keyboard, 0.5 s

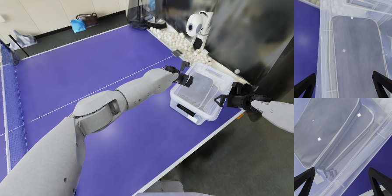R 450 661 418, -24 77 59, 97 25 7, 90. L 249 655 565, 61 70 37, 70 -27 -66, 90. Base. Head 0 56. Camera 859, 0 84 55, 100 0 0

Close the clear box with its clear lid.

R> a13 r9 w9 x1 L> d14 r9 s7 x1
